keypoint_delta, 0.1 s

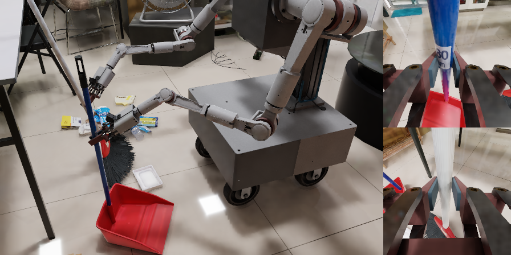R -484 804 1367, -48 58 -66, -78 6 62, 21. L -357 750 1019, -85 52 -13, -15 0 99, 19. Base. Camera 1209, 0 56 83, 100 0 0

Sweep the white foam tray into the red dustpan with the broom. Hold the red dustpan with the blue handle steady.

R513495499477503519510499493 L508500498504500474500500512 B500500500
